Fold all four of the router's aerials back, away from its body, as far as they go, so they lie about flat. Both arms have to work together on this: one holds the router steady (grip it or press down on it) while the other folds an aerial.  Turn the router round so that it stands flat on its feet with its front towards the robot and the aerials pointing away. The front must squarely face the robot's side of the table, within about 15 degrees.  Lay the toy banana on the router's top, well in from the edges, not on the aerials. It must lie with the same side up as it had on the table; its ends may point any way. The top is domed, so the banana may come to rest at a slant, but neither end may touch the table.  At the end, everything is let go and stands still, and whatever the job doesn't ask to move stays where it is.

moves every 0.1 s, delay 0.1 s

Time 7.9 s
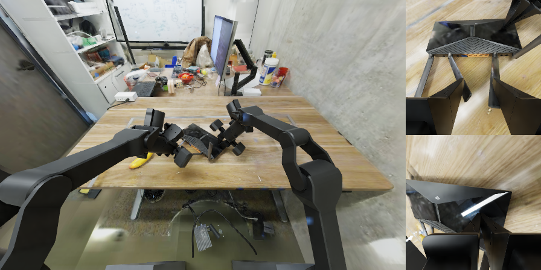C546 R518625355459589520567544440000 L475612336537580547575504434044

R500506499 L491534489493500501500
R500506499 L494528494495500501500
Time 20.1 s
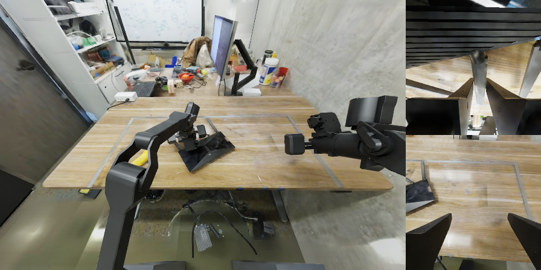C546 R583586327496570571600500506086 L478629370490588546402500478015

L536501493495525500500
L539501485495522501500
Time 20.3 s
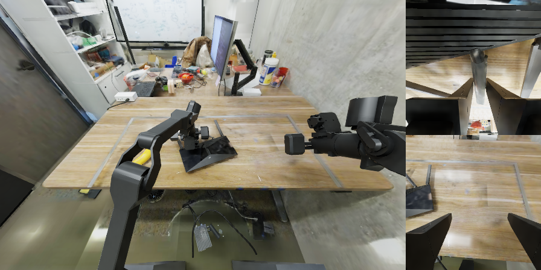C546 R583586327496570571600500506086 L484629369498590543400500496015

L538501480496520501500
L524501486498512500500
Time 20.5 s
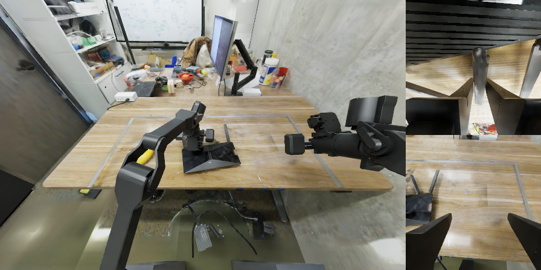C546 R583586327496570571600500506086 L491630366504592540401500511015

L508500495499504500500
hold
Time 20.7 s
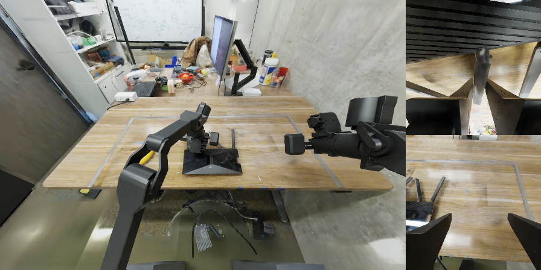C546 R583586327496570571600500506086 L496630364507592538402500519014

hold
hold
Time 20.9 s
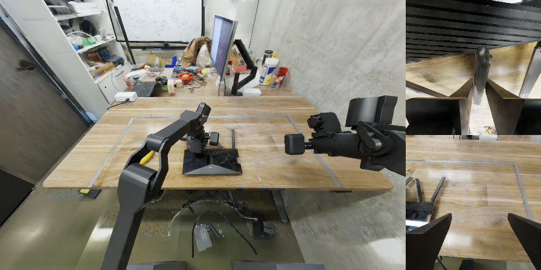C546 R583586327496570571600500506086 L496630364507592538402500519014

hold
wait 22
L501500500500500500523
